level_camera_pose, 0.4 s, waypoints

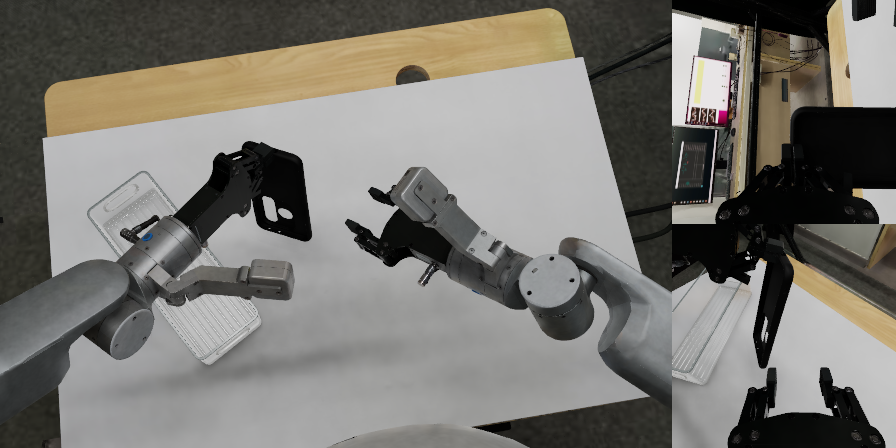R 41 943 284, -70 50 50, 58 0 81, 40. L -83 902 341, 60 24 77, 6 94 -34, 2. Camera 1124, 0 96 28, 100 0 0
R510736321430550550558500581040 L479725335560524577506594466002

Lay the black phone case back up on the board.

R502741326429550550558500581041 L486727337575500567501600498000
